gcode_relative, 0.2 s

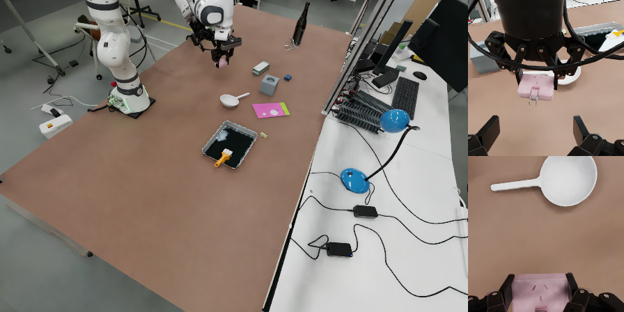R 327 -122 160, -1 -1 -100, -46 -89 1, 65. L 228 -93 211, 73 -25 -64, -33 -94 0, 87. Camera 853 -1153 867, -20 54 -82, 90 44 7

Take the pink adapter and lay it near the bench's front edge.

T1 G91 G1 X-6.5 Y1.3 Z0.6 A0.2 B0.1 C1.4 S26.0
T2 G91 G1 X-0.5 Y1.9 Z1.1 A0.1 B0.1 C0.0 S86.7
